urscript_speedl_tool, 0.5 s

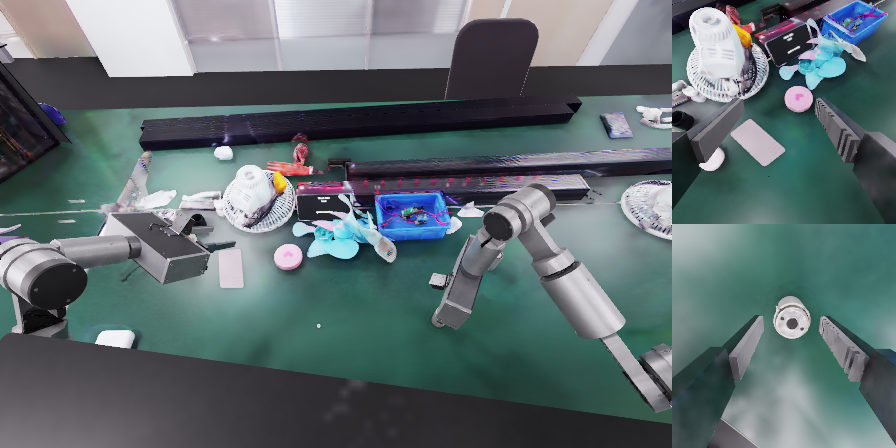R 238 672 290, 0 100 1, 48 -1 87, 45. L -244 531 387, 43 67 60, 81 0 -58, 59. Base. Head 8 52. Camera 740, 0 78 62, 100 0 0

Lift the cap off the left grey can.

speedl(in_tool([-0.001, -0.001, 0.004, 0.00, 0.00, 0.00]), a=5) # right
rq_move(143) # right
speedl(in_tool([0.000, 0.000, 0.000, 0.00, 0.00, 0.00]), a=5) # left
rq_move(93) # left
set_base([0.000, 0.000, 0.000])
set_head([0.00, 0.00])
